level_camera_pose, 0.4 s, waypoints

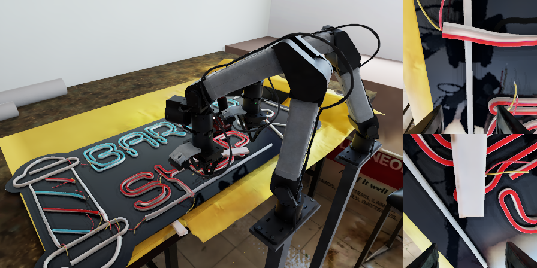R 162 473 778, 1 100 0, -23 0 97, 57. L 6 492 604, 2 100 -1, -65 2 76, 45. Camera 571, 0 52 85, 100 0 0
R541618445501600500477500597057 L502623401502600499435502576045

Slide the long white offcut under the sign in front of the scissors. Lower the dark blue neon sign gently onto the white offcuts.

R541619444502600499478502598058 L500625401503600498435503576046
